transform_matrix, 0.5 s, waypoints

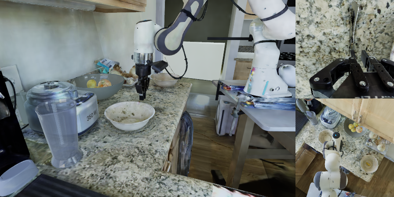R 626 116 59, 3 0 -100, 33 94 1, 21. Camera 588 945 384, 1 -93 -37, -100 -2 0
matrix: -0.943 0.333 0.025 0.626 0.333 0.943 -0.004 0.116 -0.025 0.005 -1.000 0.059; gripper: 0.021

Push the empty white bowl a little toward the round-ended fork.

matrix: -0.932 0.297 0.209 0.676 0.289 0.955 -0.071 0.308 -0.220 -0.006 -0.975 0.102
